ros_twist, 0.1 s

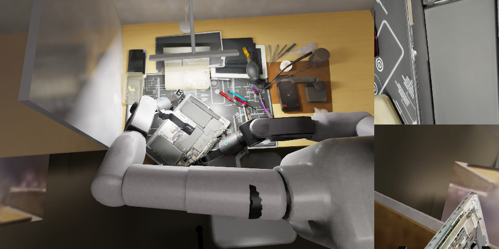R 112 316 28, -24 69 -68, -21 65 73, 70. L 408 350 9, 51 -50 -70, -48 51 -71, 0. Camera 12 361 899, 29 -2 -96, -8 -100 0

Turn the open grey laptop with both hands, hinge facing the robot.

right_twist: {linear: {x: 0.001, y: 0.009, z: 0.001}, angular: {x: 0.10, y: 0.03, z: 0.00}}
right_gripper: {position: 0.070}
left_twist: {linear: {x: 0.001, y: -0.031, z: 0.000}, angular: {x: 0.00, y: 0.00, z: -0.21}}
left_gripper: {position: 0.000}
